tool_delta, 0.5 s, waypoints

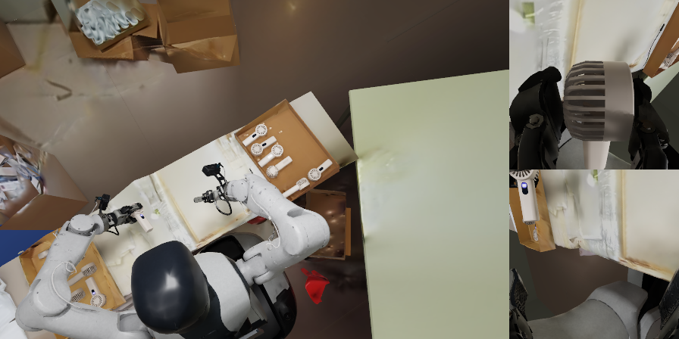R -209 1219 143, -74 67 -3, 62 71 33, 118. L -521 1305 93, 54 76 35, 50 -63 59, 53. Camera 1490, -1 98 21, 100 1 0

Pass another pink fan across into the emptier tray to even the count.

R503501496501500500502 L517369402517522455459
